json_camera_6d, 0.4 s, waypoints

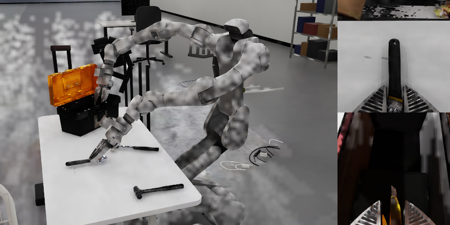R -421 -53 2229, -22 97 -10, -89 -16 43, 32. L -356 216 1734, -66 75 2, -34 -33 88, 23. Base. Camera 824, 0 -94 -34
{"right": {"position": [-0.421, -0.053, 2.229], "rotation": [-0.406, -0.186, -0.895, -0.887, -0.156, 0.435], "gripper": 0.032}, "left": {"position": [-0.356, 0.216, 1.734], "rotation": [-0.665, -0.578, -0.473, -0.340, -0.329, 0.881], "gripper": 0.023}, "base": [0.000, 0.000, 0.000]}

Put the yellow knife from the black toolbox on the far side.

{"right": {"position": [-0.421, -0.052, 2.229], "rotation": [-0.406, -0.186, -0.895, -0.887, -0.155, 0.435], "gripper": 0.033}, "left": {"position": [-0.356, 0.217, 1.734], "rotation": [-0.663, -0.586, -0.465, -0.337, -0.322, 0.885], "gripper": 0.045}, "base": [0.000, 0.000, 0.000]}
